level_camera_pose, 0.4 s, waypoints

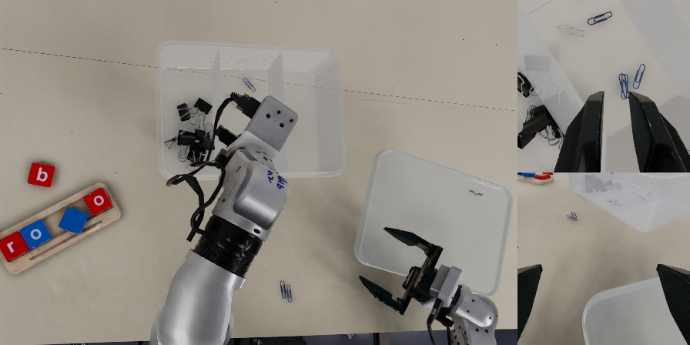R 355 645 -51, -84 20 51, 52 -1 85, 82. L 142 631 110, 21 89 41, 86 3 -51, 18. Camera 700, 25 96 11, 97 -25 0
R589661237416520551552499585082 L536658277521589541586503449018

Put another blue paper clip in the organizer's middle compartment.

L539644263536586535558509419018
